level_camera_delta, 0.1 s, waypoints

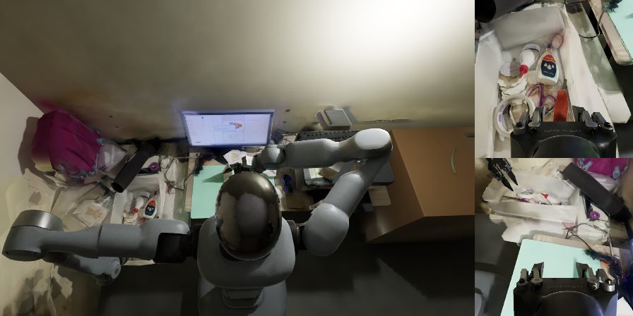R -63 1109 482, -68 74 2, -12 -14 98, 55. L -468 1263 262, 6 81 58, 99 1 -12, 47. Camera 1406, 0 88 47, 100 0 0

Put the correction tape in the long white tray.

R499499500499500500501 L518449538500500499501
